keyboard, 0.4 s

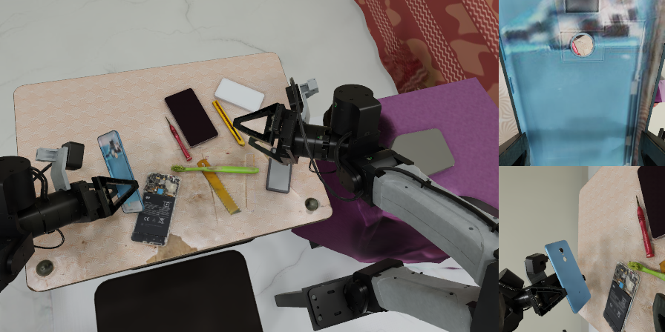R 75 554 285, -91 33 26, 37 92 12, 98. L -151 635 198, 71 48 52, 62 -77 -12, 72. Camera 728, 13 92 37, 99 -14 0

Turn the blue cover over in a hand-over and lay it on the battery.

R> a57 f32 s4 k12 q20 j10 L> d42 r15 w7 k11 e9 l22 x6
